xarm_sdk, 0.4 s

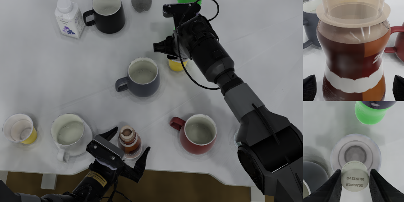R 456 -70 122, 37 5 -93, 14 -99 1, 31. L 226 43 63, 80 -43 -43, -48 -88 -1, 87. Camera 20 -22 891, 36 2 -93, 6 -100 0
right.set_servo_cartesian([456.4, -70.2, 122.2, 179.5, -21.9, 8.3])
right.set_gripper_position(266)
left.set_servo_cartesian([226.0, 43.1, 63.4, -179.1, -64.8, -29.4])
left.set_gripper_position(742)

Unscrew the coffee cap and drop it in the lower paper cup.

right.set_servo_cartesian([474.7, -68.1, 88.7, 179.1, -20.7, 8.4])
right.set_gripper_position(0)
left.set_servo_cartesian([170.9, 71.8, 73.2, -180.0, -64.2, -28.5])
left.set_gripper_position(748)
